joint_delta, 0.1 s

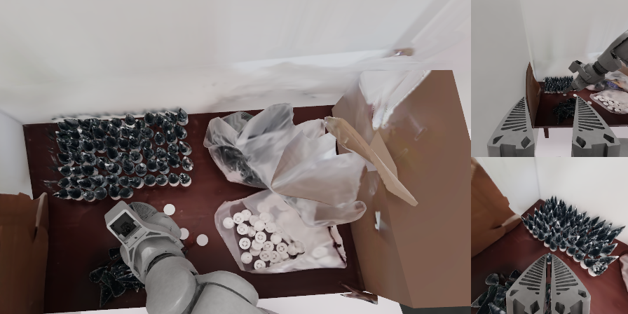R joints -5 -5 -58 -78 64 -62 -29, 575 179 41, 43 38 -82, 67 -74 0, 9. L joints 129 -5 -9 -164 -4 18 -5, 333 274 214, 92 4 -38, 3 -100 -3, 119. Camera 513 3 842, 21 -4 -98, -3 -100 3

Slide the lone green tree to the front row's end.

R500500504497501496497495 L500500500500500500500499
